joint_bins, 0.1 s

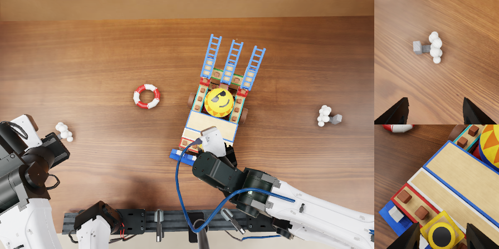R joints 62 67 33 -19 27 31, 201 -31 114, 65 26 -72, 38 -92 1, 41. L joints 33 49 47 -53 0 1, 195 377 191, 48 30 -82, 53 -85 0, 45. Camera 61 29 780, 30 -1 -95, -2 -100 0

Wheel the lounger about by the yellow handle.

128 126 128 128 128 128 114 128 128 128 128 128 128 128
